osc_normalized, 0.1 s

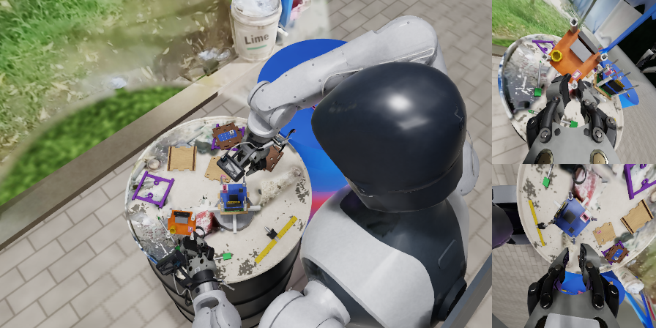R 386 -18 204, 5 30 -95, 100 -3 4, 20. L 374 197 122, 87 -47 -13, -33 -77 56, 11. Camera -13 398 1192, 36 -37 -86, -72 -70 0

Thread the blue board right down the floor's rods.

[-0.050, -0.022, 0.016, 0.152, -0.044, -0.113, 0.52, 0.000, 0.000, 0.000, 0.000, 0.000, 0.000, 1.00]
